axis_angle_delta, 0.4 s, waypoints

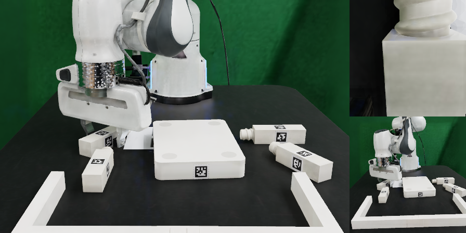R 335 -167 18, 0 0 -100, 59 81 0, 53. Camera 1109 -85 315, -95 6 -31, 7 100 0

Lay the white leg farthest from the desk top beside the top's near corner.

position: 0.0 0.0 3.9; rotation: -0.21 -0.26 0.94 0.9; gripper: 5.4
